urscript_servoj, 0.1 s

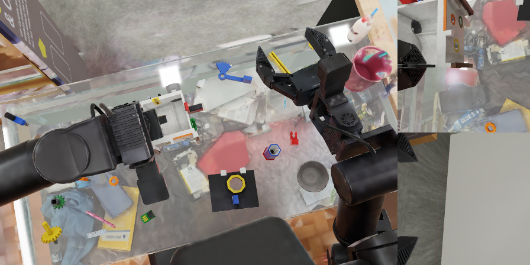R joints 3 -8 -10 -157 -16 75 5, 481 -227 193, 94 14 -30, 15 -99 0, 103. L joints -92 50 -89 -131 -22 -6 -85, 385 87 127, 33 -5 -94, -3 100 -6, 4. Camera 167 23 961, 20 -5 -98, -24 -97 0
servoj([0.0584, -0.1377, -0.1762, -2.7422, -0.2750, 1.3031, 0.0864]) # right
rq_move(0) # right
servoj([-1.5973, 0.8710, -1.5599, -2.2800, -0.3794, -0.1053, -1.4781]) # left
rq_move(245) # left

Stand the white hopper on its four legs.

servoj([-1.5971, 0.8973, -1.5501, -2.2955, -0.4838, -0.1780, -1.3630]) # left
rq_move(255) # left
